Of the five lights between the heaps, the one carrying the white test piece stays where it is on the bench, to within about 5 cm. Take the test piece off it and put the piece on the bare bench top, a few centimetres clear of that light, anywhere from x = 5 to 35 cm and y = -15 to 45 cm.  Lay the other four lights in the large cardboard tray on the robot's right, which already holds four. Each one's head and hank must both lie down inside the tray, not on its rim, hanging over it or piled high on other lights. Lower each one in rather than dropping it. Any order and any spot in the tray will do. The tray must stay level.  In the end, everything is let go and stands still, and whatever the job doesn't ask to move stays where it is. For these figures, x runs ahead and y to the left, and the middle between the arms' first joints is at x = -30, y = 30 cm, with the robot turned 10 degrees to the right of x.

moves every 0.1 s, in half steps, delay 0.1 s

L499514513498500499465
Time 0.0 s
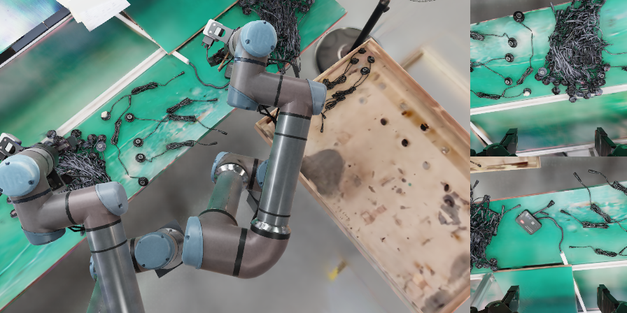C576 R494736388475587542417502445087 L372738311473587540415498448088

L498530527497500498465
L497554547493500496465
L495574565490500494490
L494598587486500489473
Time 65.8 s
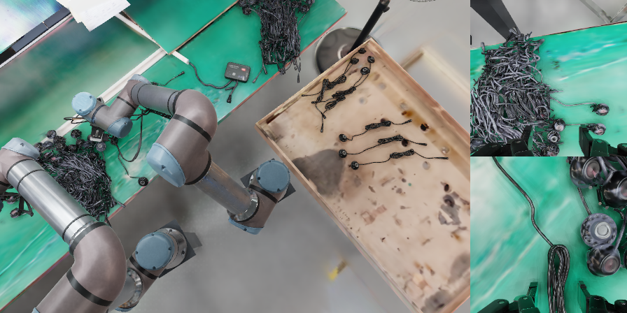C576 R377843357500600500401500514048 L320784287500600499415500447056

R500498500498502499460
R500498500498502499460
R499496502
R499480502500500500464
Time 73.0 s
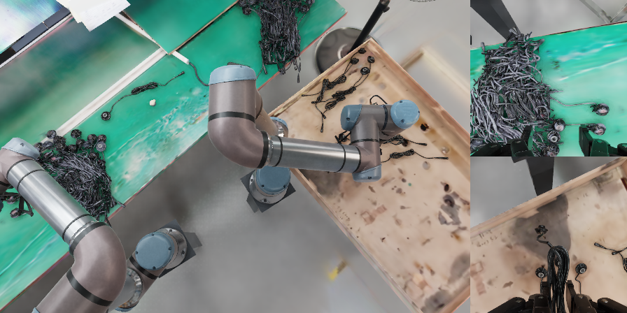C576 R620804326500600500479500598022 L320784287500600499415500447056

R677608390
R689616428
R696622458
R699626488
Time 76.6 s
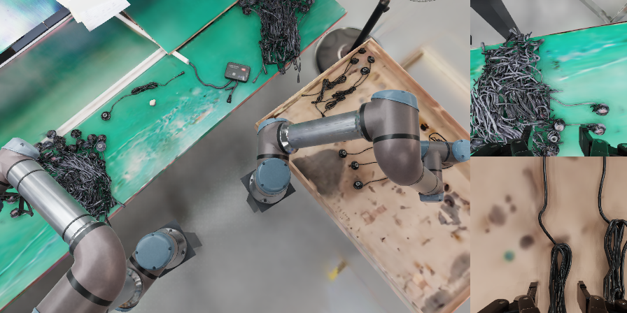C576 R698867322500600500479500598047 L320784287500600499415500447056

R498394499
R498374499
R498356499
R500342500
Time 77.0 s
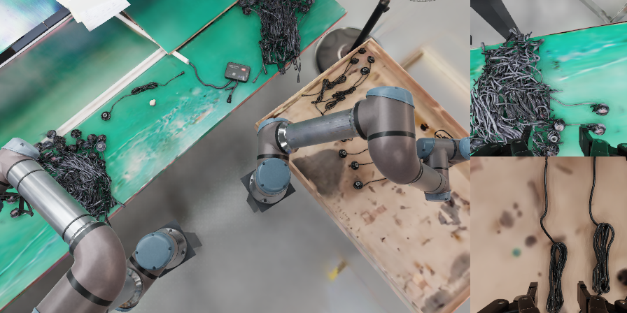C576 R697855322500600500479500598048 L320784287500600499415500447056

R500346500
R500354500
R498376499
R498394499
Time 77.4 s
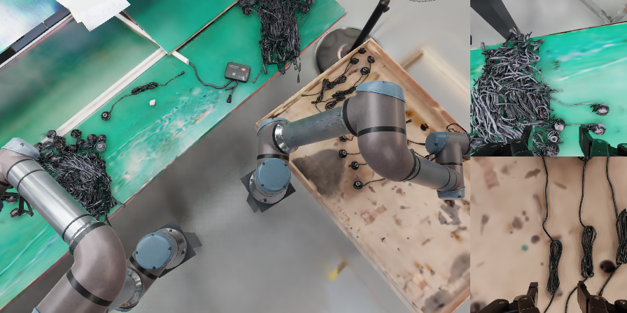C576 R698837322500600500479500598048 L320784287500600499415500447056

R498426499
R500452500
R500474500
R500486500
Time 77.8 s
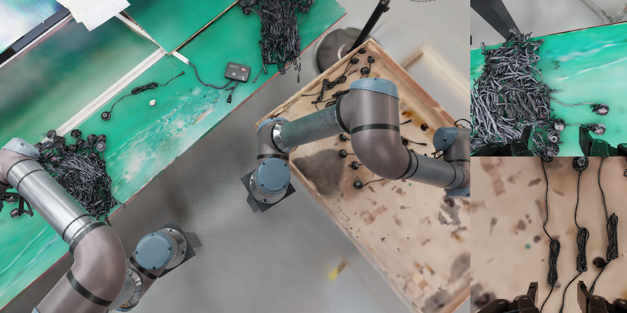C576 R697828322500600500479500598048 L320784287500600499415500447056

R500492500
R500496500
hold
hold
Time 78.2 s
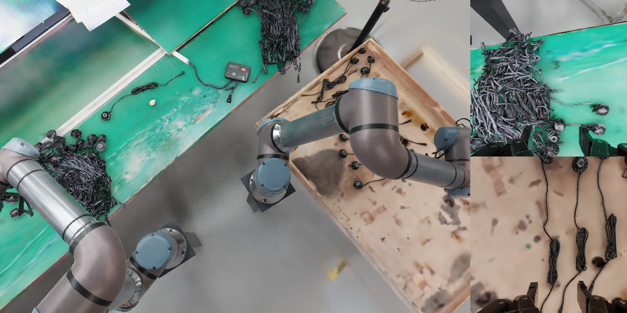C576 R697827322500600500479500598048 L320784287500600499415500447056

hold
hold
hold
hold
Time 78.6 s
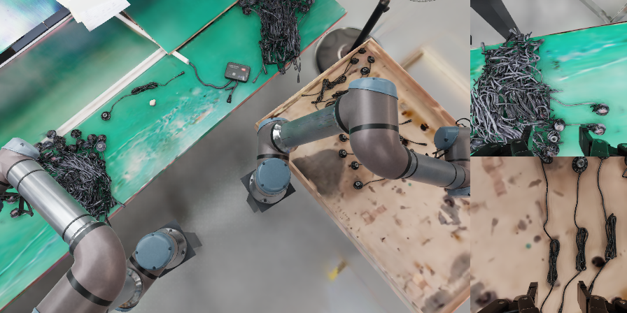C576 R697827322500600500479500598048 L320784287500600499415500447056

hold
hold
hold
hold
